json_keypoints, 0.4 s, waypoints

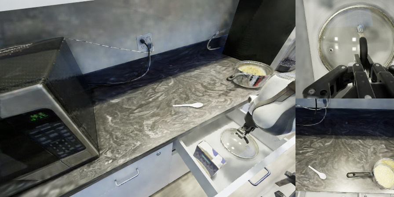R 417 -65 -110, 1 0 -100, 6 100 0, 13. Camera 327 460 464, 69 -29 -66, -46 -88 -9
{"arm": {"points": [415.9, -65.3, 10.1, 416.3, -81.6, -110.0, 418.3, -48.4, -109.9]}}

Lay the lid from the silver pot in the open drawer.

{"arm": {"points": [410.4, -65.9, 8.1, 409.5, -96.1, -111.8, 413.2, -36.7, -112.0]}}
